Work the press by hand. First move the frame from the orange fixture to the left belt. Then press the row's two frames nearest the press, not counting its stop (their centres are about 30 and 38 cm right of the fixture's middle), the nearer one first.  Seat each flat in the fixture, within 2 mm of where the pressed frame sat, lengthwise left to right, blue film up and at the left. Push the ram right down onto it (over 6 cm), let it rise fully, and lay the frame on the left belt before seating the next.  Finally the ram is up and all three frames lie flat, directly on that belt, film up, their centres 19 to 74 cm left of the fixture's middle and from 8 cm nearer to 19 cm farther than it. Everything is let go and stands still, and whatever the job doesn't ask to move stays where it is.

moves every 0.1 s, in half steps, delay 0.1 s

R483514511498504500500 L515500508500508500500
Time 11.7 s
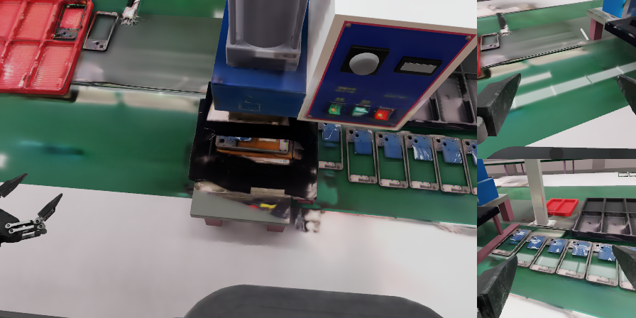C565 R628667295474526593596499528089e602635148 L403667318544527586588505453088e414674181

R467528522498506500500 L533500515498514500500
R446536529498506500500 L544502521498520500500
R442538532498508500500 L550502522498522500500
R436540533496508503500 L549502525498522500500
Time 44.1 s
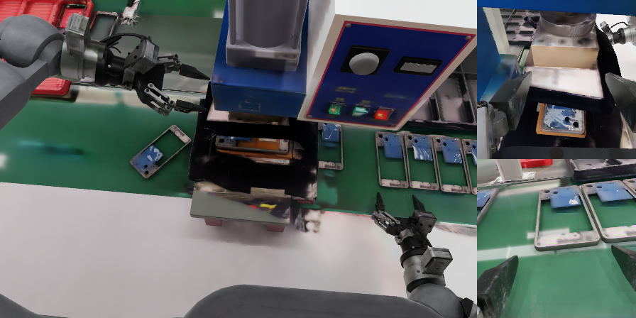C565 R600715329507538592600500492088e648627215 L487642352593537496495501400070e381599274

hold
hold
L478506503500500500513
L456512505500500500513
L459540509498500500515
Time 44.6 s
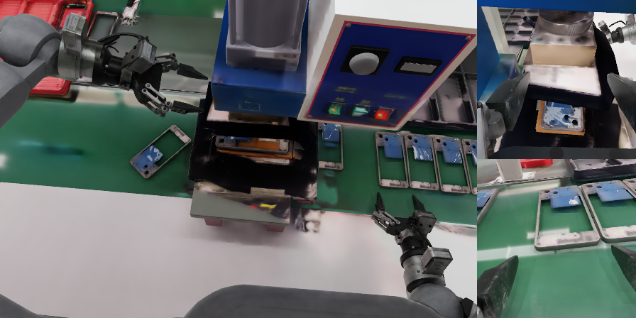C565 R600715329507538592600500492088e648627215 L484642352593537495494501400076e381599274

L473566506498500500509
L482576503498502502505e500530510
R501506508 L490574502e500532512
R501512516 L498570502
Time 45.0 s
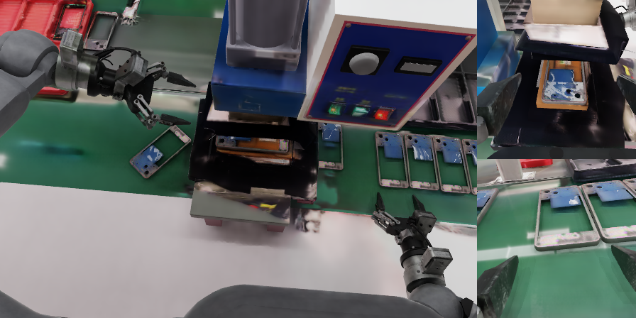C565 R600715329507538592600500492088e648628215 L479654353592538494493501400088e380603275

R503516522 L500576500498502500500
R503508516 L500552498
R505504517 L508550499
R503504522 L518560499500502500500
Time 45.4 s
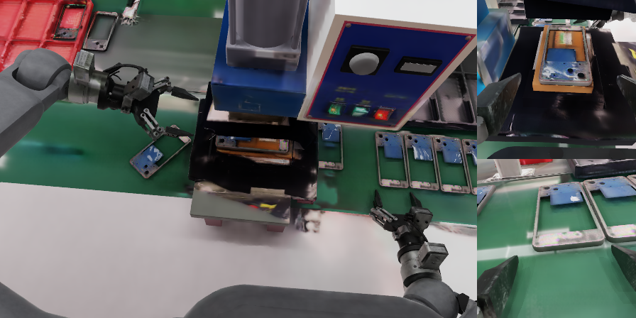C565 R600718332507538592600500492088e648632215 L479665353592538493492501400088e382607279

R503502522 L519566493498504500500e512530524
R504500524 L531558493498504500500e512532526
R506498525 L550546496500504498500
R505496517 L539528494
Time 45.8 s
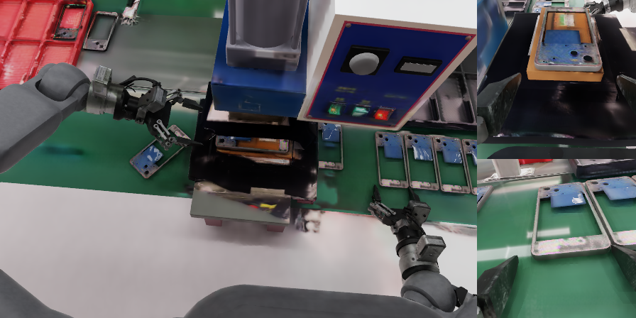C565 R601719335507538592600500492088e647635215 L483676353592538492491501400088e384611282

R505498517500502500494 L529514493
R503500520500502500494 L532506497
R503496516502500500476 L539504490
R501498508502500500479 L533504491
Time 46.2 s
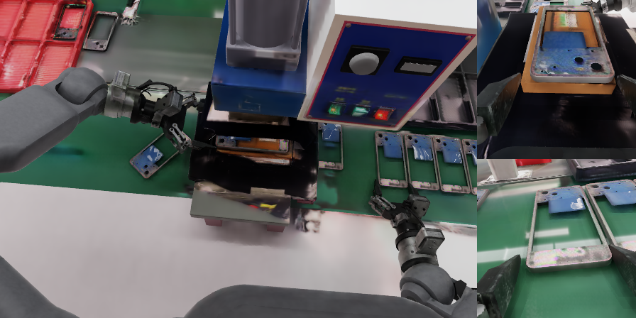C565 R601719339508538592600500492081e647637215 L492679352592537490489501401088e386612287

R501500504500500500485 L519504491500502500475
R502500502500500500487 L507504493500502500475
R502484500500500500487 L501504496498502502482
R502472498500500500487 L500506498498500502488
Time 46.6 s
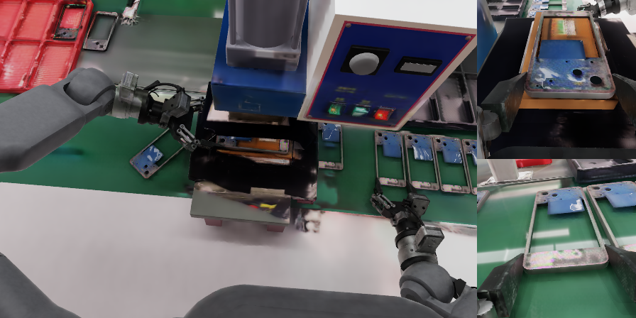C565 R602718340508538592600500492077e647637215 L495679351592537490488501401077e387612287

R498452498 L498490498498500500488e493508493
R497444496502500500490 L494474499500500498488e490508485
R495450497 L482464501
R495466497502498500490 L474466502
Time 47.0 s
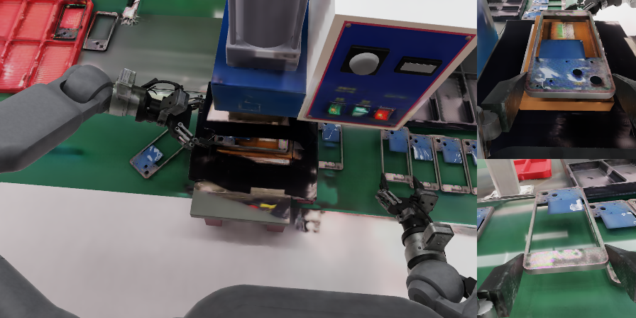C565 R602709340508537593600500491077e648630216 L494676351592537489488501401077e386613286

R497482496 L482478503
R498494498 L495490505
hold
hold
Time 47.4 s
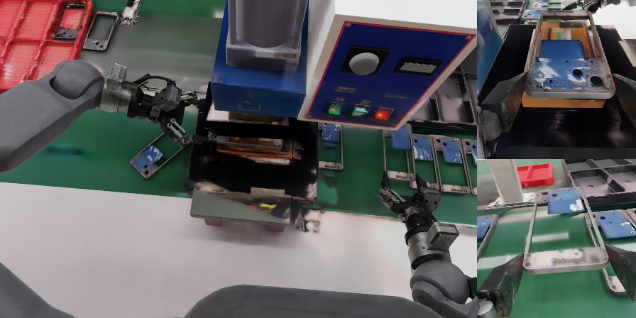C565 R602706339508536593600500492077e649626216 L491673351592537489488501401077e384612284

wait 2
L478498500500494498490
L455498499500488498490
L435500498500482500490
L432502495500480500490
L432500495500480500490
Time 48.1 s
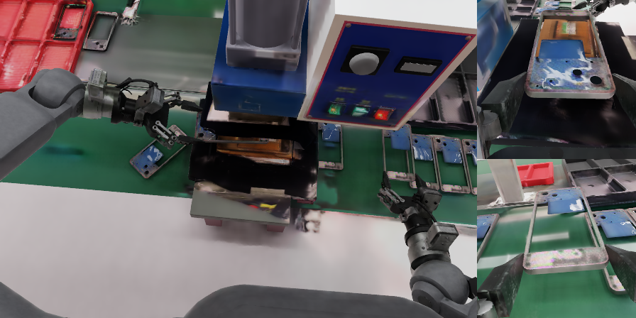C565 R602706339507536593600500492077e649626216 L481673352593536499498501400077e379613276

L432502493498482500490
L430500495500482500490e470522430
L428502495500480500490e474524427
L457498497500488498490
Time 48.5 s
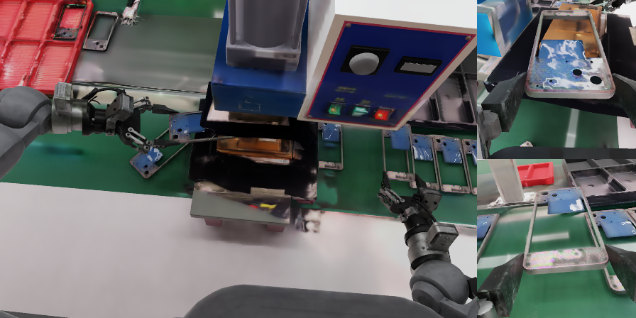C565 R601706339507536593600500492077e649626216 L468673352593537510510501401077e374615263

L459500496500488500490
L443500497500484500490
L424500496500480500490
L457500497500488500490
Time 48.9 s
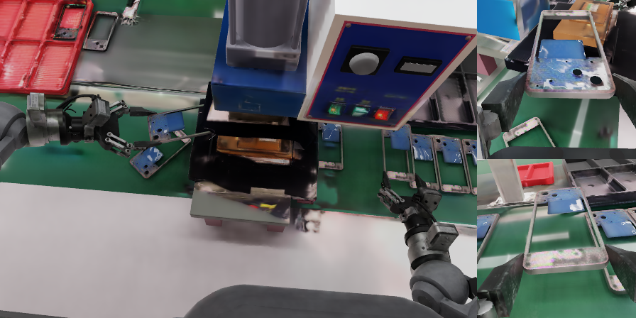C565 R601706339507536593600500492077e649626216 L455673351591536522523500403077e370617251

L459506498500488500490
L445512497500484500490
L425518498500478500490
L455514497500486500490
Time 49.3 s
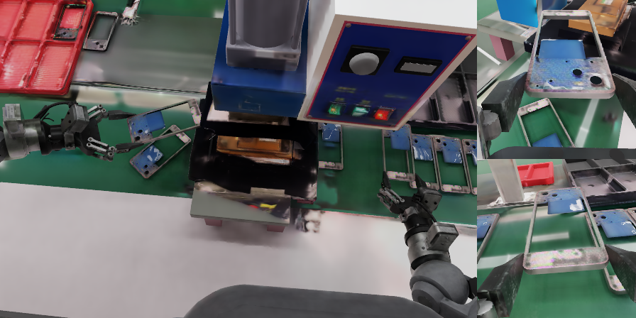C565 R601706339507536593600500492077e649626216 L444674351588536532534501406077e369619243

L461524498500488500490
L451536500500484502490
L435548498498480502490
L459530496498488500490
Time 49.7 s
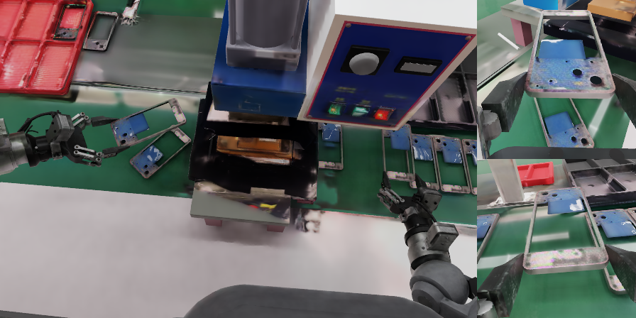C565 R601706339507536593600500492077e649626216 L434679352583536542544501410077e368619236

L467538499498490500490
L462550502500486500490
L451564500498482500490
L467542497498488500490
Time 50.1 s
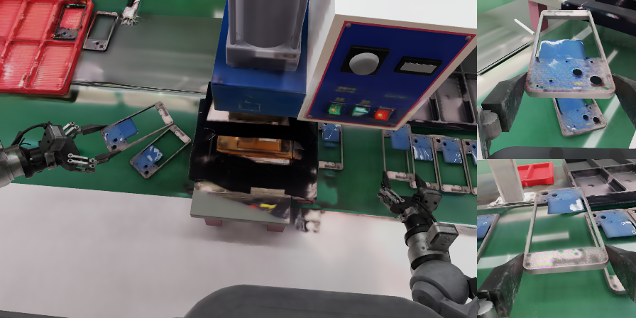C565 R601706339507536593600500492077e649626216 L426687352579536550553501415077e368619234

L467542497498490500490
L460550502500486500490
L451568500496484503490
L471544497496490503490
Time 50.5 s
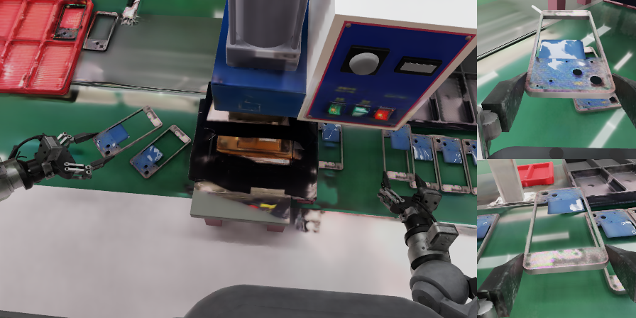C565 R601706339507536593600500492077e649626216 L419696353574536557561501420077e368619235

R498492500500496500490 L469540499498490500490
R498484500500490500490 L462550502500486500490
R500478502502488500490 L451570498496484503490
R504488499502494498490 L471544495498490502490
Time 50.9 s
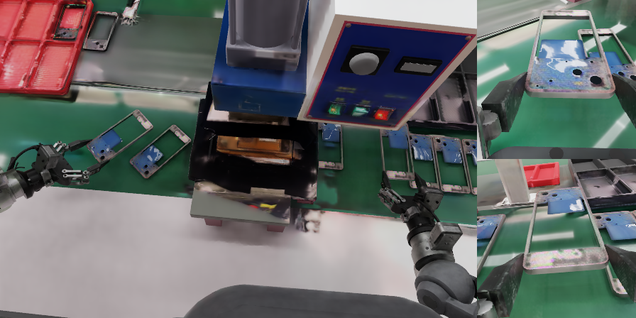C565 R600705339504537593600501496077e649623217 L413703354569536562566501425077e368619237

R502474500500484498490 L479544495498492500490
R496456501500470498490 L478554500500492500490
R500444502501464496490 L485560494496496503505
R500446502499464496490 L491548493
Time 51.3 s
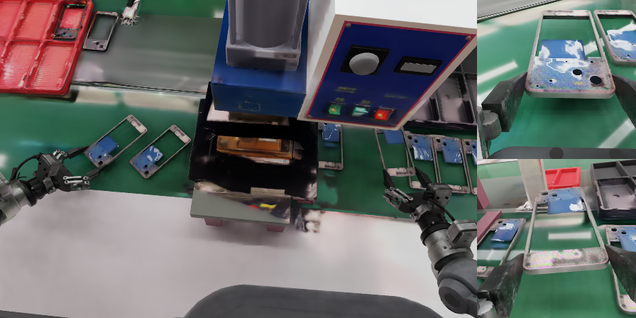C565 R598698339487536592599502513077e648607219 L407714354564537567572501430077e369619243

R497448505501464494490 L498524498500500500514e501514508
R491450508501464496490 L497512496500500500512e499512496
R483456509502464498490 L495502497500500500510
R478456514503464495490 L495504497
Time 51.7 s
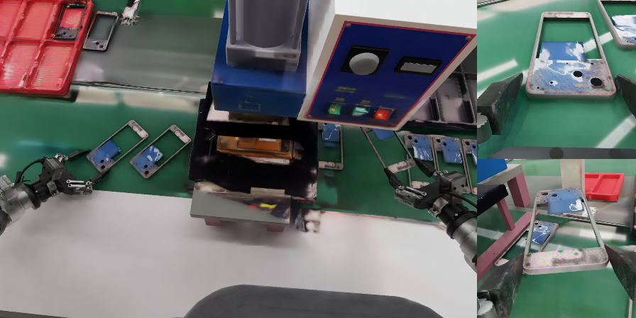C565 R593689338462537585591502541077e645591220 L407718354564537567572501430086e369621246

R468464513504464497490 L498480498
R460466517504464497490 L502456498
R462472516504470497490 L528442500500508500500
R464476516504474499490 L555444499500516498500
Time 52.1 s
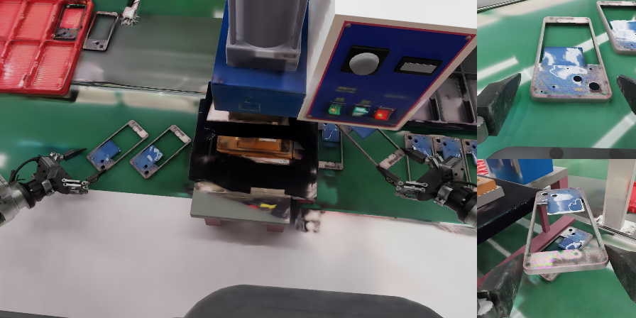C565 R584682339441537571577501564077e645593220 L407714353564539566571501430088e369620242

R465482512502476500490 L561444502502516498500
R470482513502478500490 L561456500502516500500
R468482513502478502490 L566462497502520498500
R468482513502480502490 L573464498502522498500
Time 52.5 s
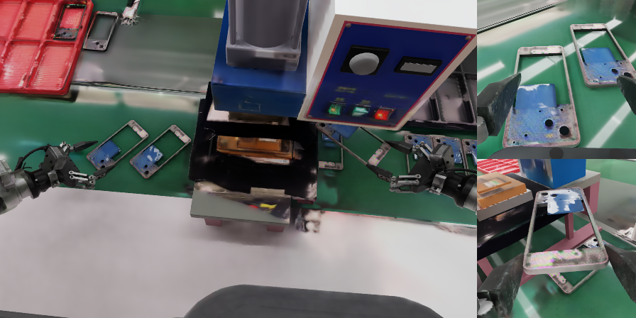C565 R577680340430538560565500576077e648602219 L416706353570539560564501423088e369619239

R482482515502488502490 L549476500502514500500
R480478515505488503490 L549476500502514500500
R472478513504482501490 L560474496500518500500
R464470518505478503490 L573464498500520500500
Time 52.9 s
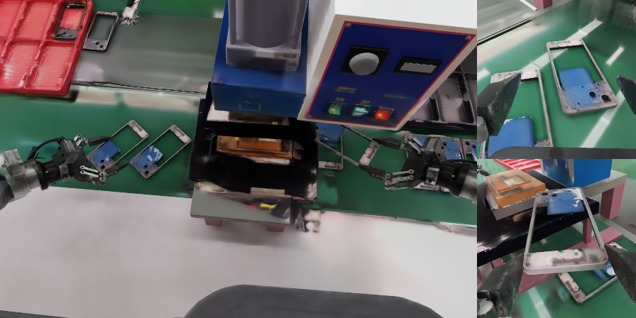C565 R570679340421539548553501585077e648627217 L429700352578538550553500415088e369619241

R477472520505486503490 L548474498500514500500
R475478520505488503490 L548476498502514498500
R465486512502480500490 L558474497500518500500
R456484513500476502490 L572466496500522500500
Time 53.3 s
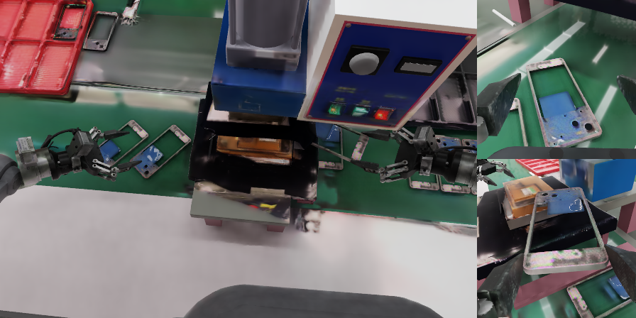C565 R564676341415538538541500591077e645644223 L440695352583538540544500410088e369620244

R472482515502486502490 L549474500502514500500
R464488516502488502490 L546476499502514500500
R449494512500480500490 L554472497500518500500
R435492512500476500490 L569460501502522500500e507520533
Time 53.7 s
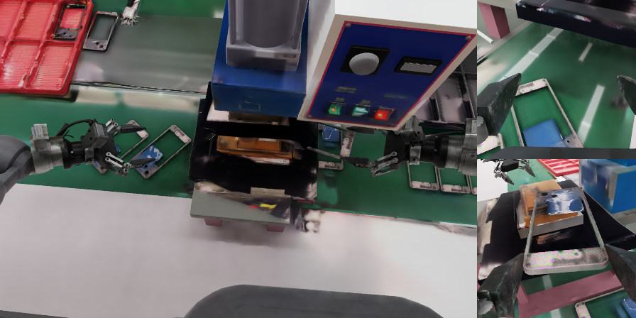C565 R556674342411537526528501596077e641653233 L451690351587538530533500406088e370621249

R460490515502486500490 L545472501502514500500e505520519
R456496515502490500490 L543470501500516498500
R442506515500488500490 L550468498498522500500
R425508514500486500490 L562454508502524500500
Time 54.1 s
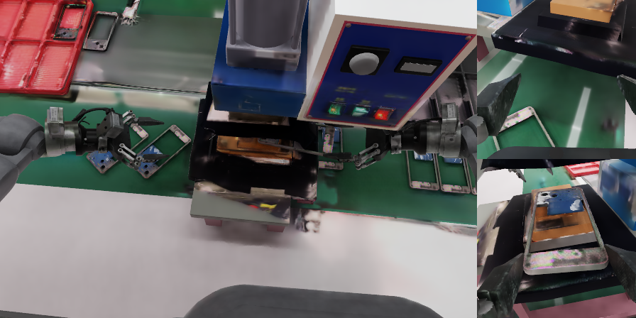C565 R545674344409538516517500599077e636658245 L461684351591538518520500402088e371623255

R451504512500492500490 L538470508502514500500
R459502509500494500490 L530474507502512500500
R461506510500496498490 L529474503500514500500
R457506507502496500490 L535468506502516500500
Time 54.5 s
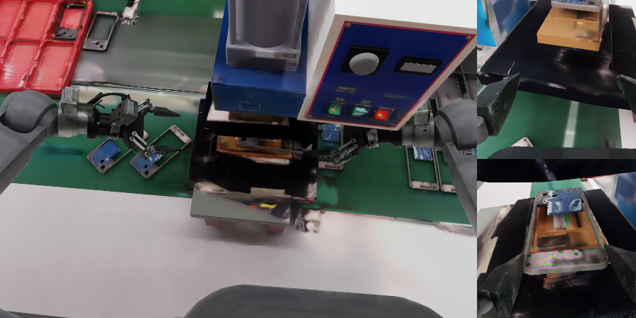C565 R535675346408538510511500599077e632662253 L470677352592538507508500400088e374624263

R467504507502496500490e494496523 L525476506500512500500
R472504504e495490521 L519482507500508500500
R483504507 L513488504
R485504505 L511490502500506500500
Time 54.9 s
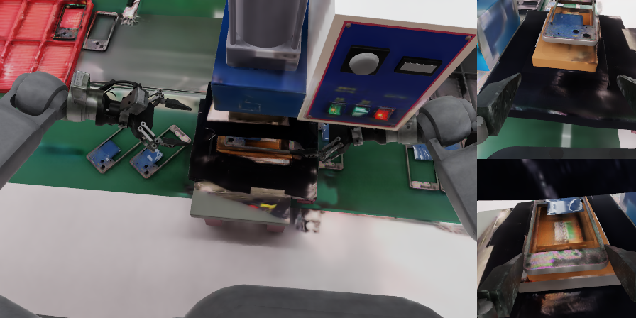C565 R528676347408538508509500600077e630662257 L475673352593538500500500400088e376625269

R486502504 L511490502500506500500
R488502504 L511490504
R488502502 L507492503500504500500
R488502502 L508492501
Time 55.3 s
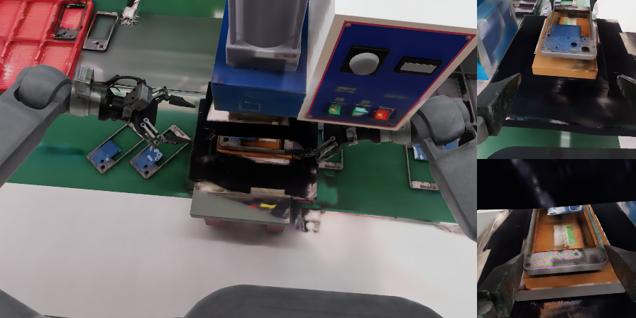C565 R526676347408538508509500600077e629663258 L477671353593538497497500400088e377624272

R488502502e500490510 L509490503502504500500
R488502504e502490510 L507492503
R494502501 L506496501
L502498500
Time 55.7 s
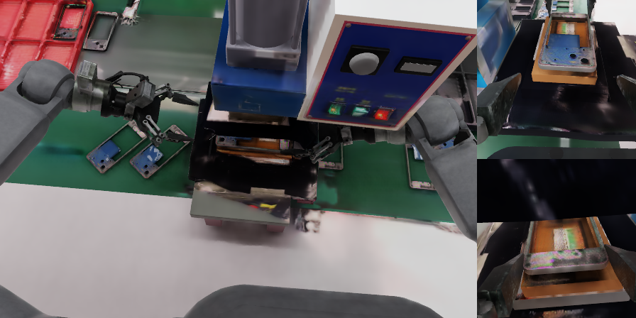C565 R523677347408538508509500600077e629662259 L479670353593537495494501400088e378624274

hold
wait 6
R500502502500498500490
R498504502498496500490
R500508502
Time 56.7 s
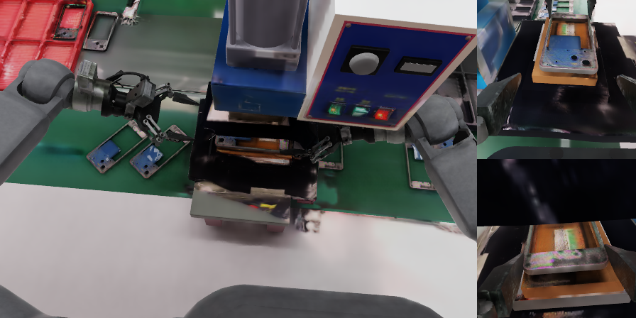C565 R523677347408538507508500600077e629662259 L479669353593537495494501400088e378624274

R500508502
R500506500500500500514
R500506500500500500512
R500504500500500500510
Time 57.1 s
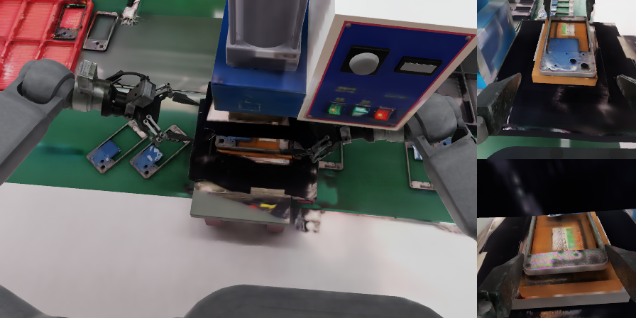C565 R523677348408538507507500600081e628662260 L479669353593537495494501400088e378624274

R500504498
R500504498
R500504498
hold
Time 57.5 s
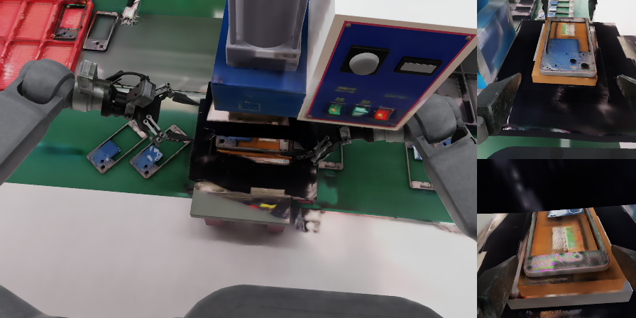C565 R523678348408538507507500600087e628662260 L479669353593537495494501400088e378624274

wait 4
R519496495 L500480500500500500493
R541492491 L500460500500500500493
R563492490500504500500 L502436502500500500479
R571494491500506500500 L502426502500500500483
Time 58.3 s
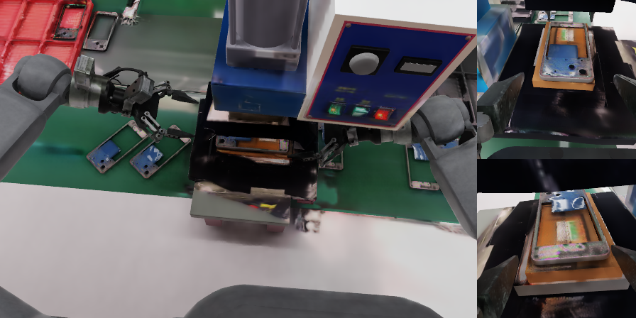C565 R526677346408538506507500600087e630661258 L479666353592538495494500400083e378624273

R563498490500506498500 L502430502502500498488
R563498490500508498500 L512436500502498498480
R568498485500510500500 L520440499502498500482
R576498484500512500500 L526434496502500500487
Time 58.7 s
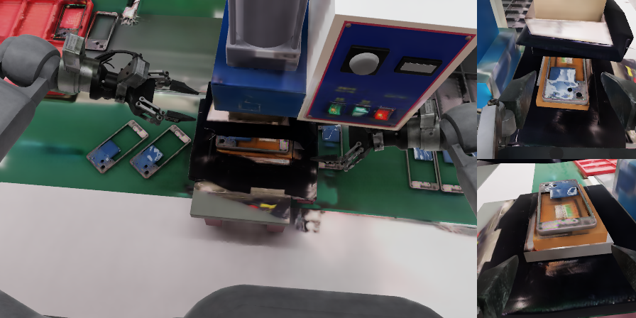C565 R541676344408538511512500599087e636657250 L480652353592538496496500400057e378621273

R547500490500508498500 L516458497
R543488493500508498500 L538484496502502500492e506510511
R553474489500510500500 L562498494500500500492e509516519
R560474492502512500500 L569498487500502498494
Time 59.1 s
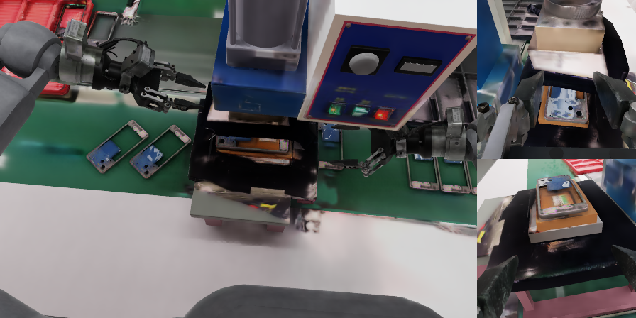C565 R550675342409538515517501599088e640653242 L484646353592538497497500400048e378620273

R546478495500508500500 L539520490
R536480494500508498500 L519544495
R522486498e512472484 L508564497
R508496497 L503578495
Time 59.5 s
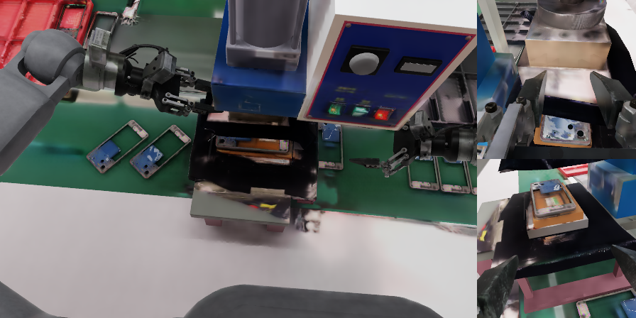C565 R560670341410538522524500597088e644646235 L493649352593536497496502400042e379623276

L499588494
L499584494497500505500
L499568496e505528503
L499556496e505526503
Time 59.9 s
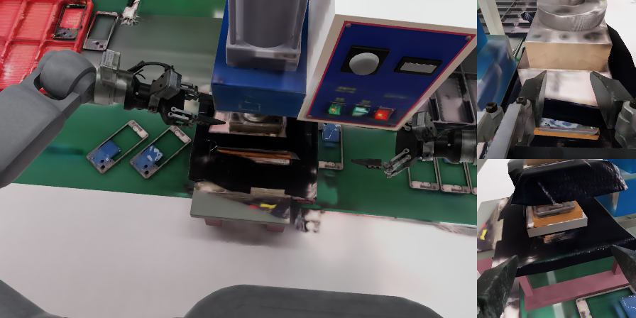C565 R561670340410538523524500597088e645644234 L494659352593536497496503400042e379625276

L499546496
L499542496
L499538496
L497534496
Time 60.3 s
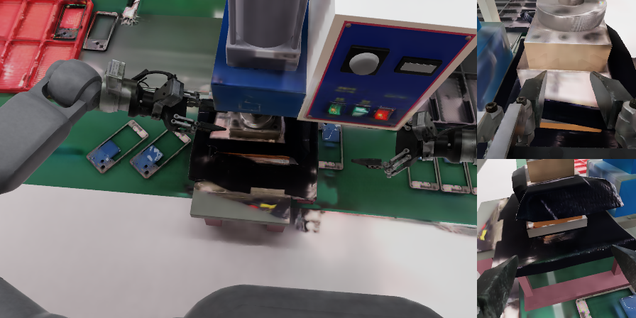C565 R561670340410538523525500597088e645644234 L494666352593536497496502400042e380629276

L497532496
L497532496
L497534496
L497534496
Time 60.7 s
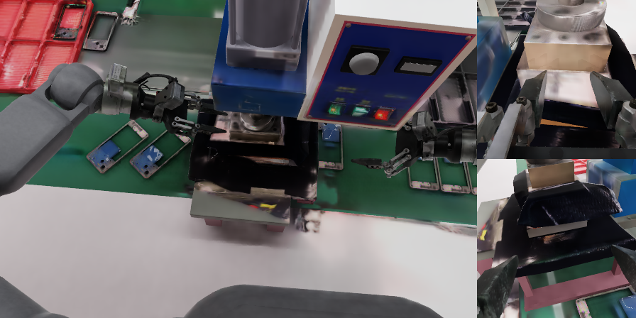C565 R561670340410538523525500597088e645644234 L494668352593536497496502400042e380629276

Re503488504 L497532496
Re503488504 L497532496
L495532497495500505500
L495532497495500505500
